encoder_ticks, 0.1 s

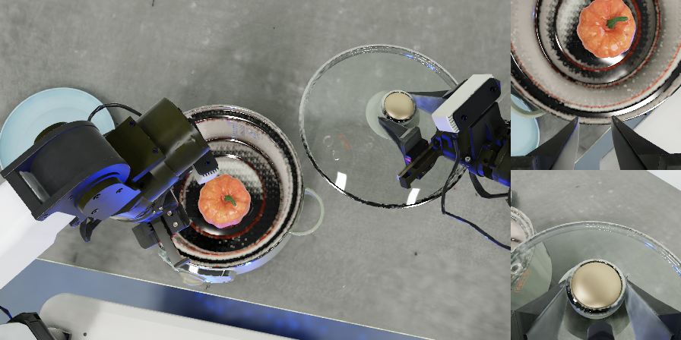R joints 11 88 76 -32 -34 -28, 395 -132 224, 46 67 -58, 81 -59 -3, 45. L joints -38 89 94 -90 -4 12, 224 142 205, 7 0 -100, -76 -64 -6, 26. Camera 149 3 791, 24 5 -97, 19 -98 0
2175,3047,2913,1687,1659,1728,45,1616,3058,3112,1022,2007,2187,26

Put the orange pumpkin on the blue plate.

2175,3044,2926,1701,1635,1718,0,1575,3141,3228,1035,2039,2079,28
